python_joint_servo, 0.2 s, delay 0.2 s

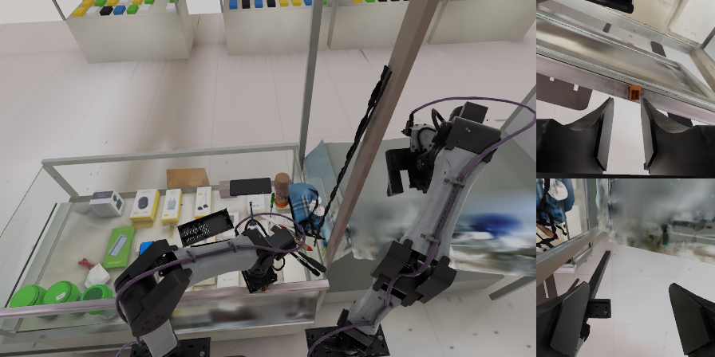R joints -36 98 123 -93 -16 -33, 273 -398 302, 47 2 -88, 2 -100 -1, 87. L joints -58 101 63 -51 -11 -78, 159 -13 26, 17 9 -98, 35 -94 -3, 30. Camera -118 -30 861, 63 -3 -77, -8 -100 -2
right.servo_j([-0.631, 1.706, 2.150, -1.622, -0.288, -0.582])
right.gripper.move(0.087)
left.servo_j([-1.004, 1.757, 1.097, -0.897, -0.197, -1.357])
left.gripper.move(0.030)

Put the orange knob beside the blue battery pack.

left.servo_j([-0.992, 1.779, 1.077, -0.826, -0.202, -1.337])
